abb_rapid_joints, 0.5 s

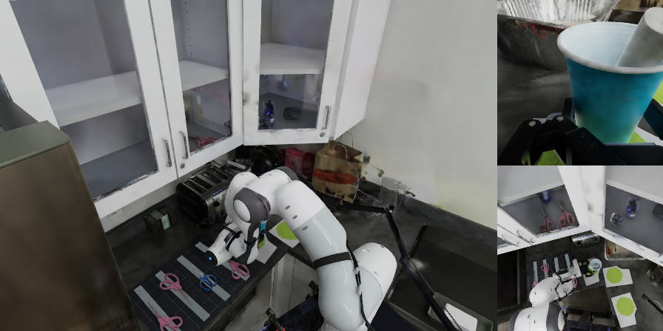R joints 12 58 -3 -105 -95 113 -20, 613 -126 54, 35 -89 -29, -93 -37 1, 74. Camera -211 460 1067, 71 -46 -54, -55 -84 0
MoveAbsJ [11.6,57.6,-3.1,-104.8,-94.9,112.7,-20.4], vmax, fine, tool0;
g_MoveTo 74.4;

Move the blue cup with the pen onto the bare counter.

MoveAbsJ [12.3,54.9,-3.5,-106.7,-94.2,112.7,-20.8], vmax, fine, tool0;
g_MoveTo 74.6;
